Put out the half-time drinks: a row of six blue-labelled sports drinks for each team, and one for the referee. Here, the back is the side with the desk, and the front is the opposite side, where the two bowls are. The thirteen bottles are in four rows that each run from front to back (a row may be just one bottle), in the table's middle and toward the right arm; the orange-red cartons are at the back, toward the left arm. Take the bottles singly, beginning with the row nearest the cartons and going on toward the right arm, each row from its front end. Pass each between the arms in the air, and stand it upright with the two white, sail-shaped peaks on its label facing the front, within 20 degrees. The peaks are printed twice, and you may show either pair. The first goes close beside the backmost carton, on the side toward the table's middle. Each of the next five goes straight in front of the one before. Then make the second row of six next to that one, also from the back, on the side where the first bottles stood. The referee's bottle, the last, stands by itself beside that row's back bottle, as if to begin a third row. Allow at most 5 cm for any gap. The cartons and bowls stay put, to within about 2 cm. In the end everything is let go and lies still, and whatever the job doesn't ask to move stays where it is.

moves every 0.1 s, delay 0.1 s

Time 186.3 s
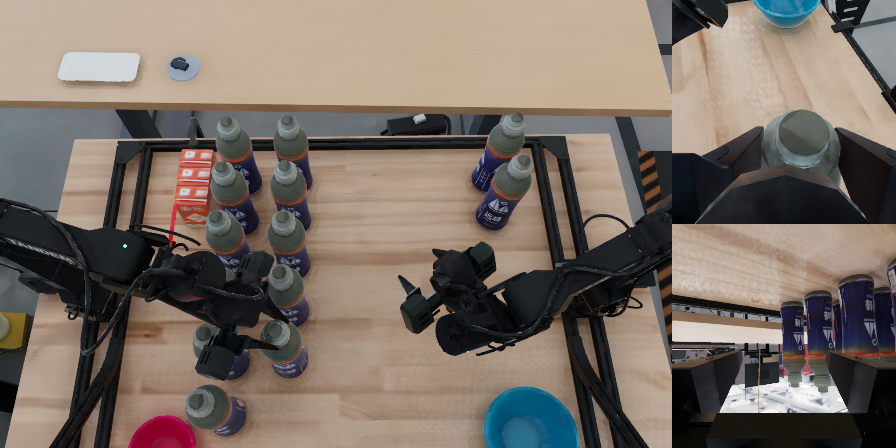C565 R534723330446548569421497439076 L474703290573564476470499405039

R539496525497515497500
R541496524498515497500
R541494522498515498500
R540493520498514498500
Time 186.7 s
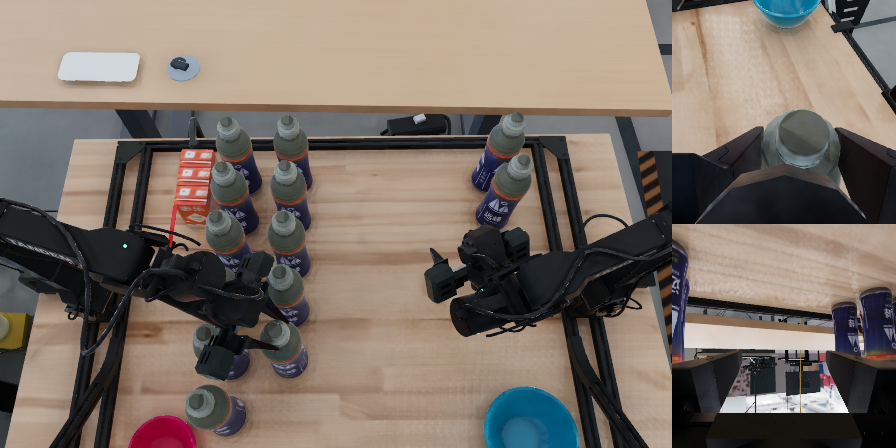C565 R551720340465553577409498460076 L474703290573564476470499405039

R540492519499514499500
R538491517500513499500
R536492515500512498500
R533492513500511499500
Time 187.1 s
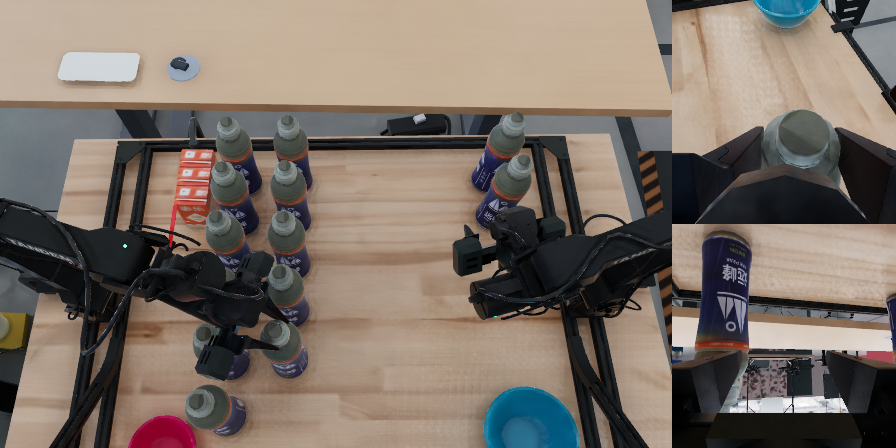C565 R565717347479554582403500475076 L474703290573564476470499405039

R529492511501510500500
R525493508501508500500
R520494507501507499500
R515495505501505499500
